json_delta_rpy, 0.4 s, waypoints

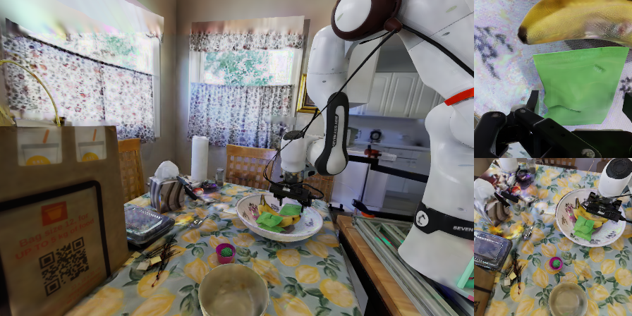R 293 -329 57, -12 -36 -93, 95 -32 1, 87. Camera 413 462 414, 16 -97 -20, -98 -18 8

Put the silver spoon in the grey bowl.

{"arm": {"position": {"x": 64.9, "y": 36.2, "z": 47.8}, "rotation": {"roll": 2.5, "pitch": -0.4, "yaw": -0.6}}}
